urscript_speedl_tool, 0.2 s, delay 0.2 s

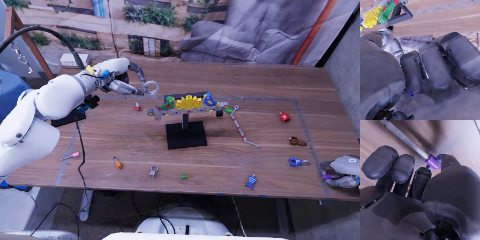R 558 853 336, -6 100 0, 9 1 -100, 14, tips -45 -153 236, -44 -175 237, -19 -135 143, 4 -133 146, 21 -137 140. L -100 502 471, 47 88 3, -17 6 98, 5, tips -74 159 212, -75 173 214, -35 141 113, -14 141 110, 7 145 107. Camera 881, 0 81 58, 100 0 0

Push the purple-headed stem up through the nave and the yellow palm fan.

speedl(in_tool([-0.123, -0.030, -0.013, 0.34, 0.31, -0.31]), a=5) # right
rq_move(255) # right
set_thumb([0.000, 0.000, 0.000]) # right
set_index([0.000, 0.000, 0.000]) # right
set_middle([0.000, 0.000, 0.000]) # right
set_ring([0.000, 0.000, 0.000]) # right
set_little([0.000, 0.000, 0.000]) # right
speedl(in_tool([0.000, 0.000, 0.000, 0.00, 0.00, 0.00]), a=5) # left
rq_move(255) # left
set_thumb([0.000, 0.000, 0.000]) # left
set_index([0.000, 0.000, 0.000]) # left
set_middle([0.000, 0.000, 0.000]) # left
set_ring([0.000, 0.000, 0.000]) # left
set_little([0.000, 0.000, 0.000]) # left
